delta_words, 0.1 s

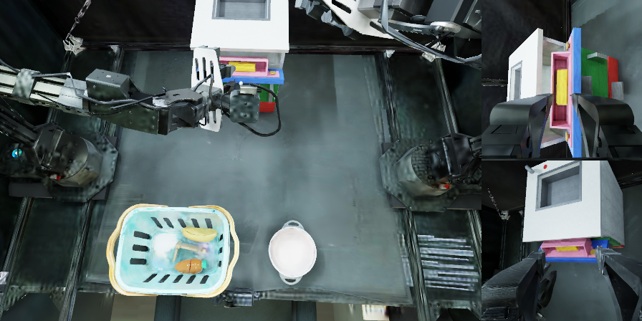R 113 349 380, -41 62 67, 85 53 3, 49. L -22 495 364, 49 53 69, -2 80 -60, 19. Camera 777, -1 94 34, 100 1 0

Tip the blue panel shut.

R right 0 tipaway 0 open 1 L left 21 down 26 near 7 tipaway 11 ccw 2 tipleft 3 close 11
